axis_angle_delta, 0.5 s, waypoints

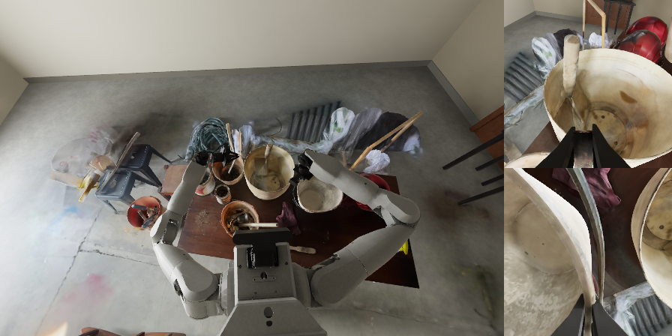R 502 -283 428, -11 -12 -99, 75 65 -16, 5. L 690 86 417, 24 -90 -36, -96 -26 3, 14. Camera 48 35 1450, 47 -3 -88, -7 -100 0

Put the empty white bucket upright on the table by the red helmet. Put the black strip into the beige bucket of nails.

right position: -7.6 -7.5 -15.8; rotation: -0.40 0.90 0.17 1.6; gripper: 0.0
left position: 7.7 -2.0 -14.2; rotation: 0.74 -0.59 -0.33 2.0; gripper: 0.0
